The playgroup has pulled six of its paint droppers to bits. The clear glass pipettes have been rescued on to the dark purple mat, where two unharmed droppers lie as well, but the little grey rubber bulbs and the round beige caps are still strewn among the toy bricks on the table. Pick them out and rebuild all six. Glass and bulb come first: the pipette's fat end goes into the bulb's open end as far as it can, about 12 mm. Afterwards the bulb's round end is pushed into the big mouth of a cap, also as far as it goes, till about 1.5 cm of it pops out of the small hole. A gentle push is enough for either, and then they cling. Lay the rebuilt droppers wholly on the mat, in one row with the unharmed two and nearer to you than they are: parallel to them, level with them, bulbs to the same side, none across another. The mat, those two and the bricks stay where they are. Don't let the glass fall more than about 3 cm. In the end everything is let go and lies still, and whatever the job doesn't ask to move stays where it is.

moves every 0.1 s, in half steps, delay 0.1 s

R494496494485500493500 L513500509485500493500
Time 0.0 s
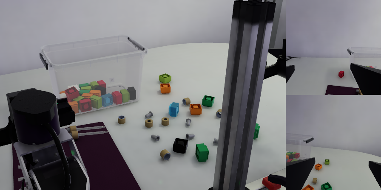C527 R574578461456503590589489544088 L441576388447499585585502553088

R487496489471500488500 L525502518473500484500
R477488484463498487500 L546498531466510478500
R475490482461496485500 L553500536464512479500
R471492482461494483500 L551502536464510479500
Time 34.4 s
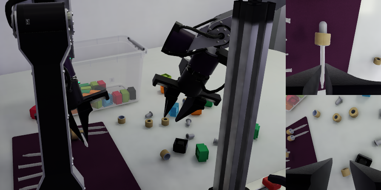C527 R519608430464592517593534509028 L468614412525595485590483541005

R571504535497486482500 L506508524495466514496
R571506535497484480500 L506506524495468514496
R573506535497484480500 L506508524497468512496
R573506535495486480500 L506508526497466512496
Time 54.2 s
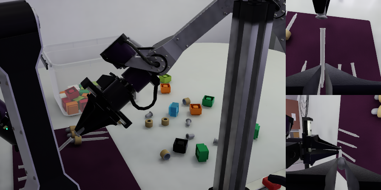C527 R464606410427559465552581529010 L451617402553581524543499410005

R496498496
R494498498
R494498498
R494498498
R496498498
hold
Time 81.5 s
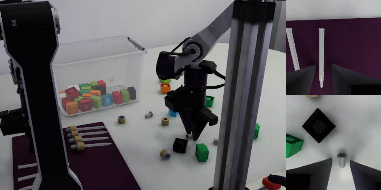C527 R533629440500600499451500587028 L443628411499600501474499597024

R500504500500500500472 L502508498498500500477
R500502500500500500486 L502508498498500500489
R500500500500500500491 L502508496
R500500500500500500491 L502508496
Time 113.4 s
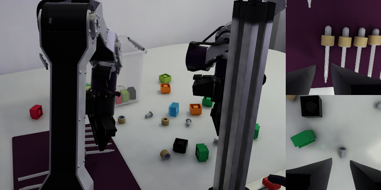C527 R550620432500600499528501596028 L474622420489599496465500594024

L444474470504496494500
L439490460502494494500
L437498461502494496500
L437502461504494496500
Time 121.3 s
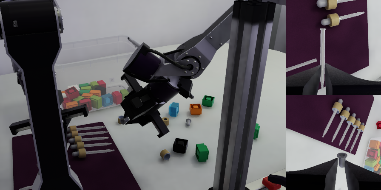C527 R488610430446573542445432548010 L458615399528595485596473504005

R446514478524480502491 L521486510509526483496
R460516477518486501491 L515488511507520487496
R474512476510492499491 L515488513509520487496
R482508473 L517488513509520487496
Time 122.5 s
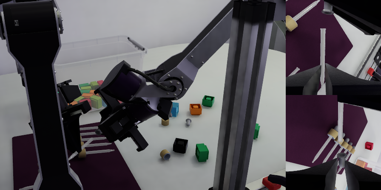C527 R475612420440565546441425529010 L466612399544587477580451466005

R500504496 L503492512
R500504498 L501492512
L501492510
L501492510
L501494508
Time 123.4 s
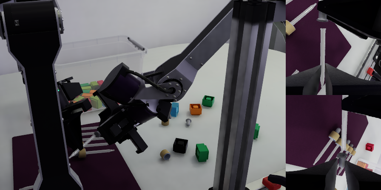C527 R475612419440565546441425529010 L467611400544587479579451463005

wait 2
R498496498
R496494494
R493494490
R493498486
R495500490
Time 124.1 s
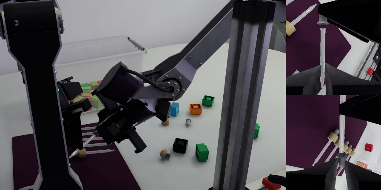C527 R474611418440565546441425529010 L467611400544587479579451463005

R495502488
R495500488
R495500486
R493500484
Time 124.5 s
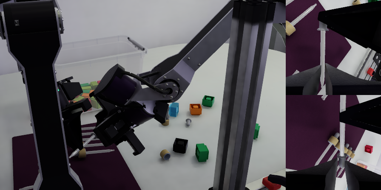C527 R474611416440565546441425529010 L467611400544587479579451463005

R493500484
R493500484
R493500488
R495500492
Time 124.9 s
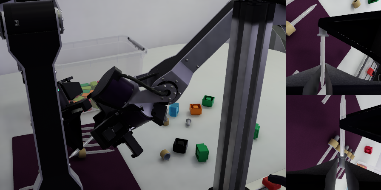C527 R473611415440565547441425529010 L467611400544587479579451463005

R498500496
R498500496
R498500496
R498500496
R498500496
R500500496
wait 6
R500500498500500500516
R500500498500500500516
R500500500500500500512
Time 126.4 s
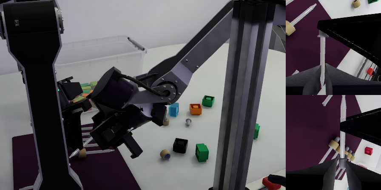C527 R472612413440565546440425528018 L467611400544587480579451463005

R501498510
R501500512
R501500510
R501500508
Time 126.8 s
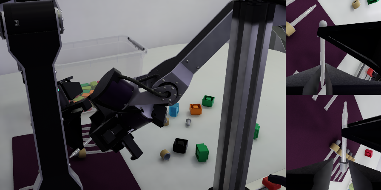C527 R472612412439565545440425528024 L467611400544587480579451463005

R517486513500502500506
R533474516500502500506
R545468517492508497500
R549468516483512493500
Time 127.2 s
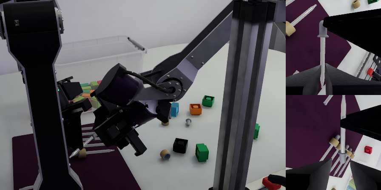C527 R476609414441566546441426530029 L467611400544587480579451463005

R551474514477518490500
R551480512473524486500
R551486508473526484500
R547488509473526486500
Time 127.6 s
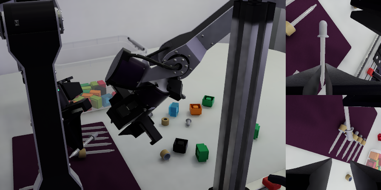C527 R486607416453578541440438550029 L467611400544587480579451463005

R547494507475526486500
R549500506477528486500
R548504504477528484500
R548508502477528482500
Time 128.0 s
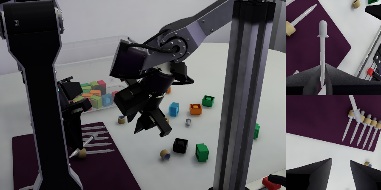C527 R496607417469589534447455571029 L467611400544587480579451463005

R548510504479530482500
R548512502481530481500
R548518502482530479500
R546522503482530477500
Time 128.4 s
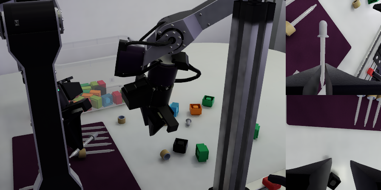C527 R505609417486596524459472587029 L467611400544587480579451463005

R528516502489518485500
R522518504491516487500
R522522500491520485500
R524524502491520485500
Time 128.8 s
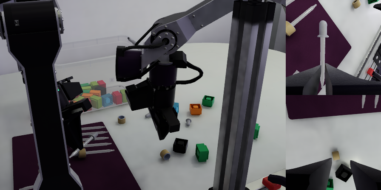C527 R511612417499599517471484594029 L467611400544587480579451463005

R514518501493510490500
R508516501495508490500
R506516500495510490500
R504518500495510490500
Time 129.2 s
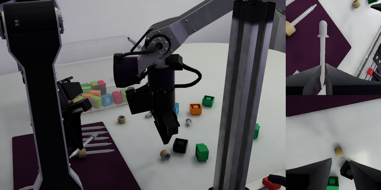C527 R513616417507599513478489597029 L467611400544587480579451463005

R504518500495510490500
R504518500495510490500
R504518500495510490500
R504512500497508492500
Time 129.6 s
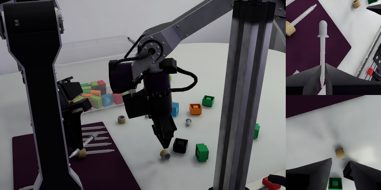C527 R514619417513599509484493598029 L467611400544587480579451463005

R502506500506550500500
R502502498514592505500
R502500500517604507500
R502500500517606509500
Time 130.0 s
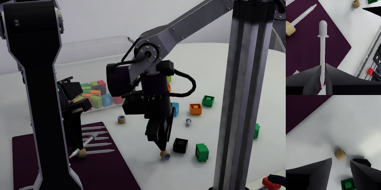C527 R514620417515598508530487594029 L467611400544587480579451463005

R502500500517606509500
R502500500517604509500
R504500500508558503500
R504500500502514500500
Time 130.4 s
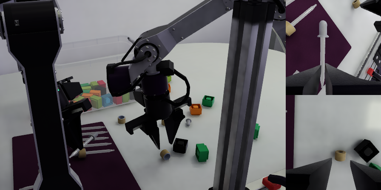C527 R514620417515598508586482548029 L467611400544587480579451463005

hold
hold
R504516500
R504532502498498498500
R506542502
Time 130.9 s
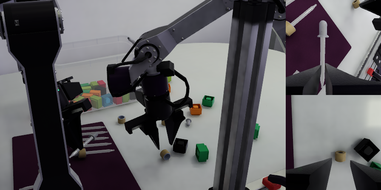C527 R514621418515599508588483545029 L467611400544587480579451463005

R508542501
R508530499
R506516500
R504510500
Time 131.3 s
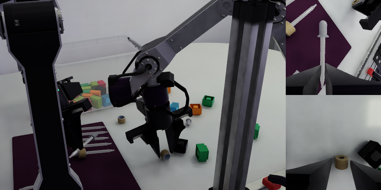C527 R514627418516598508588482545029 L467611400544587480579451463005

R502506500500498500471
R502504500500498500471
R502504498500500500480
R502504498500500500480
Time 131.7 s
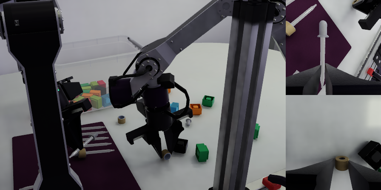C527 R515628418515598508588483545021 L467611400544587480579451463005

R502504500500500500480
R502484500
R502464500
R500466500
R492476501
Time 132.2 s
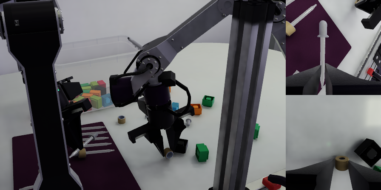C527 R516625418517598508587481545021 L467611400544587480579451463005

R494488500
R498492500
R498494498
R498496500
